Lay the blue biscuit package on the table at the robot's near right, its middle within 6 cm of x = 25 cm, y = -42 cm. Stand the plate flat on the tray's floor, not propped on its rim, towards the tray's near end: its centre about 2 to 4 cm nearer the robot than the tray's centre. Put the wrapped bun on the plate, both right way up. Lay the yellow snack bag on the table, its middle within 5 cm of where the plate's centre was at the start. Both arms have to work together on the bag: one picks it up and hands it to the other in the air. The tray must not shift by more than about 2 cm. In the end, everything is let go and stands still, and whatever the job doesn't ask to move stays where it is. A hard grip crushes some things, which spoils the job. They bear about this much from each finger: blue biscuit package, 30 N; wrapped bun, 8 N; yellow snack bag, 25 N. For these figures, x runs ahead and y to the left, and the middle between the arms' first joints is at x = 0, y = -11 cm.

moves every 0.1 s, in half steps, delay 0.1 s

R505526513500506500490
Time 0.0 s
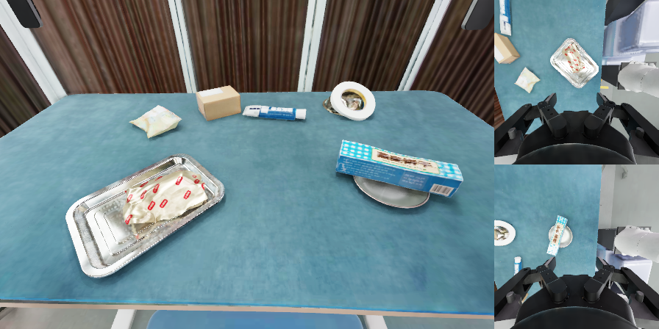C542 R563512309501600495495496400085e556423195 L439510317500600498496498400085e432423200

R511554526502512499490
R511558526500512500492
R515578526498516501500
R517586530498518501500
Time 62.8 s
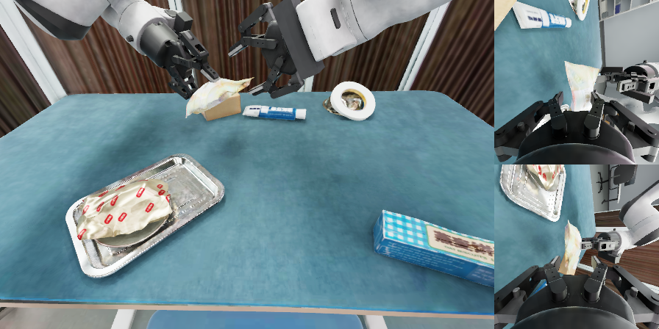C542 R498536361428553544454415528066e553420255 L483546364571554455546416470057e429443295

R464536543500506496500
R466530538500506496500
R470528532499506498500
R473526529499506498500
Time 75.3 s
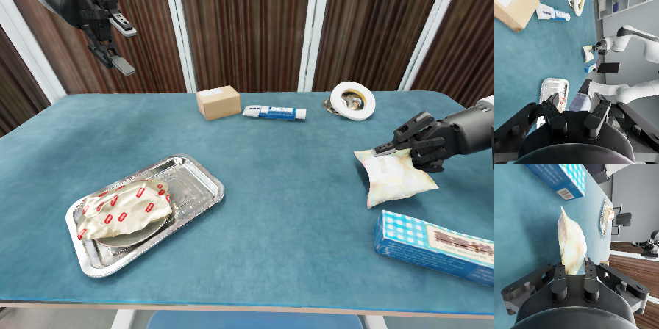C542 R567571336417554512447416512030e581435277 L450526359570554454546416470074e421435285

R508508520507506501500
R508504520507506501500
R508502520507506501500
R508502518507506501500
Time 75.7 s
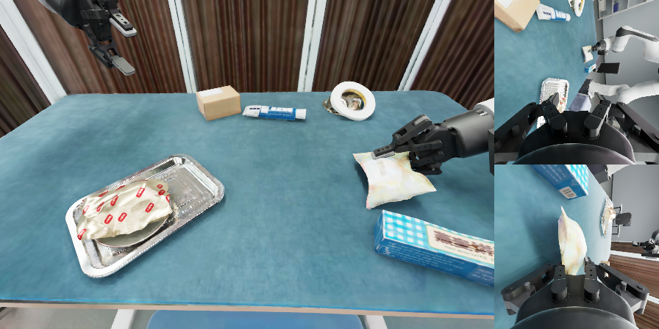C542 R567573336417554512447416512030e582436278 L450526359570554454546416470074e421435285

R508500518507506501500
R506500515507504501500
R504502509
R502502506
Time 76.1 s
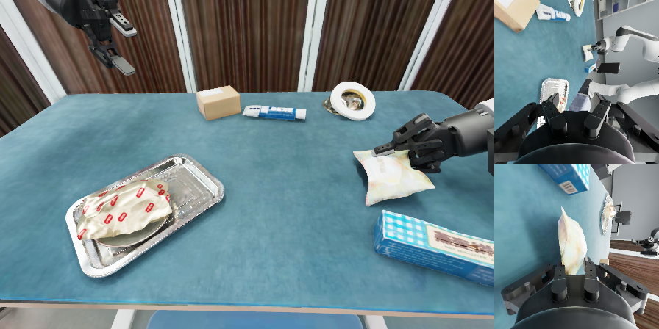C542 R568573338417553515448415511030e582437278 L450526359570554454546416470074e421435285

hold
hold
hold
hold
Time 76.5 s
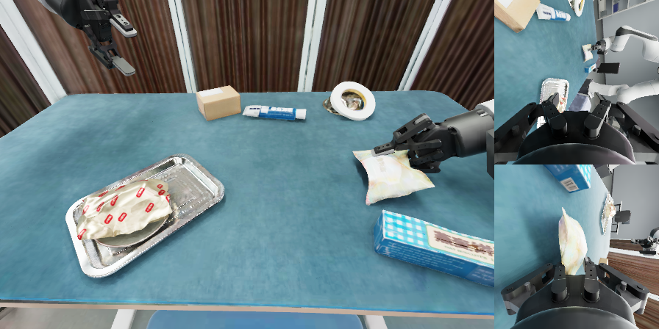C542 R568573338417553516448415510030e583437279 L450526359570554454546416470074e421435286

hold
R499498498499500498522
R497496499499500498522
R496494500499500498520
R495492498500500500511
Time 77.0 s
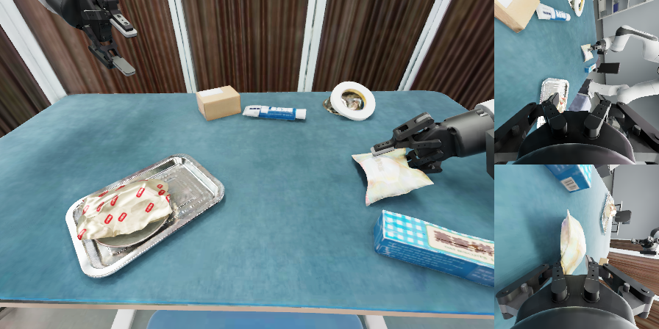C542 R568573338417553516448415510045e583437279 L450526359570554454546416470074e421435286

R495492498
R497492497
R521488493
R545486488
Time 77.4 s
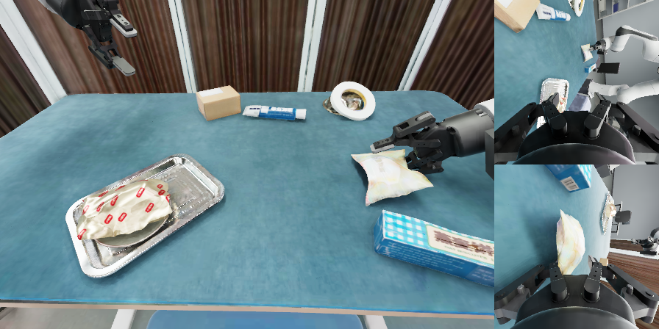C542 R568573338417553516448415510052e583437279 L450526359570554454546416470074e421435286

R569482484
R583480476
R588476472
R585476471497494503500
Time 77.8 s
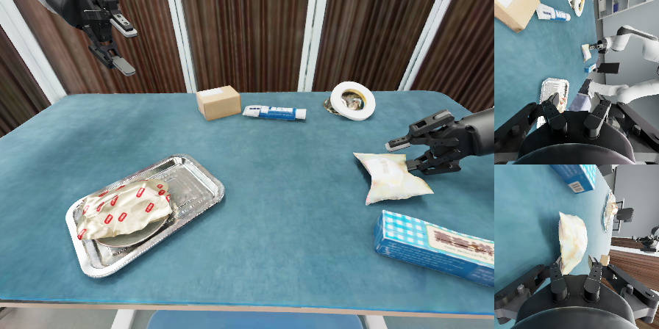C542 R577572338418554519447416510052e585437277 L450526359570554454546416470074e421435286

R577458472497494503500
R569442474495494504500
R553406476495494504500
R540372477494494502500
